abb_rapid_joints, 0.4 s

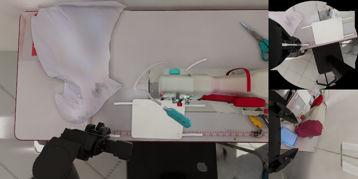R joints 50 -15 -60 -138 -24 38 57, 262 -441 204, 74 32 -59, 38 -92 -2, 108. L joints -58 99 -97 -146 -7 33 -53, 194 317 82, -5 -12 -99, -97 22 2, 9. Camera 301 194 850, 7 3 -100, 1 -100 -3
T_ROB_R: MoveAbsJ [50.5,-14.7,-59.5,-138.4,-24.1,37.9,57.0], vmax, fine, tool0;
T_ROB_R: g_MoveTo 108.0;
T_ROB_L: MoveAbsJ [-57.8,98.7,-96.6,-145.6,-7.4,32.6,-53.4], vmax, fine, tool0;
T_ROB_L: g_MoveTo 8.8;

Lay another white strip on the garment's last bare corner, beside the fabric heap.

T_ROB_L: MoveAbsJ [-58.0,94.4,-97.5,-149.2,-3.8,43.0,-50.6], vmax, fine, tool0;
T_ROB_L: g_MoveTo 0.0;
